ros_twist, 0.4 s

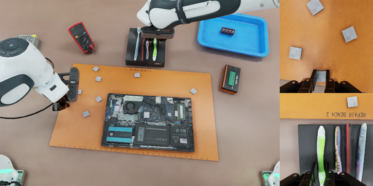R 560 -53 57, 0 0 -100, 3 100 0, 21. L 276 319 17, 0 0 -100, -100 -8 0, 22. Camera -8 8 709, 43 1 -90, 2 -100 0

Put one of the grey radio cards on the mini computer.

right_twist: {linear: {x: -0.006, y: -0.006, z: 0.059}, angular: {x: 0.00, y: 0.00, z: -0.02}}
right_gripper: {position: 0.021}
left_twist: {linear: {x: -0.001, y: 0.000, z: 0.022}, angular: {x: 0.00, y: 0.00, z: 0.00}}
left_gripper: {position: 0.000}
